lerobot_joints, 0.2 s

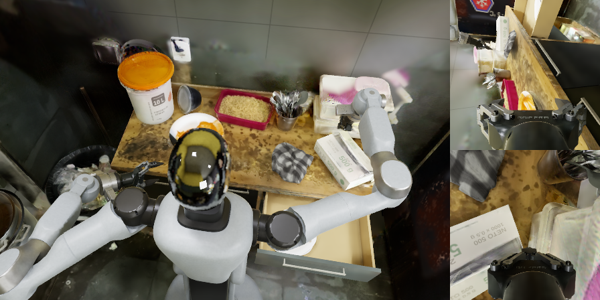R joints -143 -31 105 66 7 5 -68, 629 -474 120, 37 7 -93, 91 15 38, 0. L joints 159 -49 -96 -134 37 -46 -4, 270 252 130, 59 -71 -38, -24 29 -93, 99. Camera -360 -113 1205, 58 10 -81, 16 -99 0
{"right_j1.pos": -143.1, "right_j2.pos": -31.0, "right_j3.pos": 105.4, "right_j4.pos": 66.4, "right_j5.pos": 7.1, "right_j6.pos": 4.9, "right_j7.pos": -67.7, "right_grip.pos": 0, "left_j1.pos": 159.0, "left_j2.pos": -49.1, "left_j3.pos": -96.2, "left_j4.pos": -133.7, "left_j5.pos": 37.5, "left_j6.pos": -46.1, "left_j7.pos": -4.2, "left_grip.pos": 97}

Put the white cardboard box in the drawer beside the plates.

{"right_j1.pos": -143.4, "right_j2.pos": -32.0, "right_j3.pos": 105.3, "right_j4.pos": 64.9, "right_j5.pos": 6.9, "right_j6.pos": 5.8, "right_j7.pos": -67.5, "right_grip.pos": 0, "left_j1.pos": 159.0, "left_j2.pos": -49.1, "left_j3.pos": -96.2, "left_j4.pos": -133.7, "left_j5.pos": 37.5, "left_j6.pos": -46.1, "left_j7.pos": -4.2, "left_grip.pos": 98}
